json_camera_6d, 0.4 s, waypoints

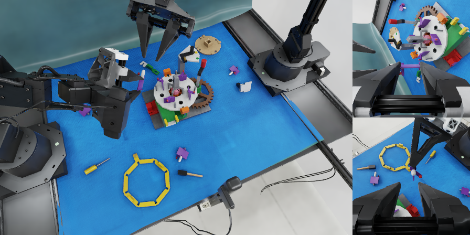R -58 -153 468, -31 93 17, -94 -32 5, 26. L -91 -76 471, 61 -17 77, -27 87 41, 27. Camera 646, 2 -46 -89
{"right": {"position": [-0.058, -0.153, 0.468], "rotation": [-0.107, 0.146, -0.983, -0.944, -0.324, 0.054], "gripper": 0.026}, "left": {"position": [-0.091, -0.076, 0.471], "rotation": [0.743, 0.462, -0.484, -0.273, 0.870, 0.411], "gripper": 0.027}}

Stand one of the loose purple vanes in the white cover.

{"right": {"position": [-0.058, -0.153, 0.468], "rotation": [-0.106, 0.147, -0.983, -0.944, -0.325, 0.053], "gripper": 0.026}, "left": {"position": [-0.086, -0.076, 0.471], "rotation": [0.736, 0.476, -0.482, -0.282, 0.862, 0.421], "gripper": 0.000}}
